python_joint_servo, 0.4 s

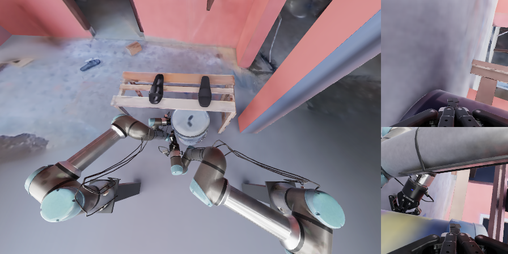R joints 152 0 66 -228 -140 95, 428 155 278, 96 19 -20, 16 18 97, 1. L joints 62 20 52 -217 -132 101, 631 111 47, 22 -88 -43, 34 -34 88, 0. Camera 104 4 1178, 38 1 -92, 1 -100 -1
right.servo_j([2.653, 0.004, 1.158, -3.986, -2.436, 1.666])
right.gripper.move(0.001)
left.servo_j([1.077, 0.347, 0.914, -3.790, -2.298, 1.757])
left.gripper.move(0.000)

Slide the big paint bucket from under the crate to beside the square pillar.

right.servo_j([2.645, -0.009, 1.174, -3.996, -2.432, 1.662])
right.gripper.move(0.000)
left.servo_j([1.076, 0.342, 0.918, -3.793, -2.299, 1.755])
